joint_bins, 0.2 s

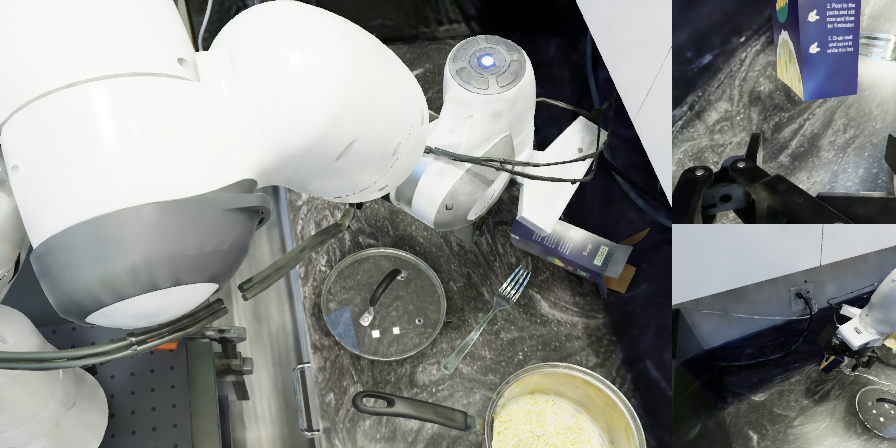R joints -27 29 39 -127 -38 162 -96, 587 172 112, 25 16 -96, -67 -69 -29, 88. Camera 286 -337 943, 9 52 -85, 98 -18 0

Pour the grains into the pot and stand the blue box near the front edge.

96 151 154 135 142 117 88 255
